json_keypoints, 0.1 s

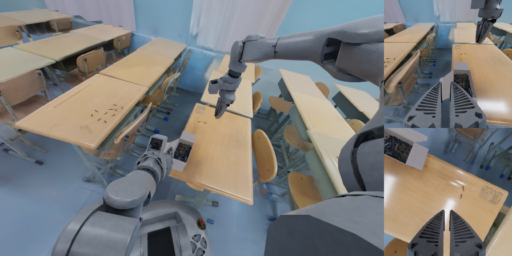R 562 -362 118, 0 0 -100, 99 -11 0, 13. L 384 -56 120, 73 -34 -60, -43 -90 0, 23. Base. Head -18 48. Camera 53 8 613, 63 -29 -72, -26 -95 17
{"right": {"points": [562.0, -362.7, 238.4, 545.1, -360.4, 118.5, 578.2, -364.1, 118.4]}, "left": {"points": [297.0, -14.8, 191.9, 375.0, -75.2, 120.3, 393.3, -36.3, 120.3]}, "base": [0.0, 0.0, 0.000], "head": [-0.311, 0.836]}

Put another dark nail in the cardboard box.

{"right": {"points": [562.1, -362.9, 238.5, 545.0, -360.6, 118.5, 578.6, -364.4, 118.4]}, "left": {"points": [297.2, -14.8, 191.9, 375.0, -75.5, 120.2, 393.6, -35.9, 120.3]}, "base": [0.4, 2.0, 0.019], "head": [-0.311, 0.834]}
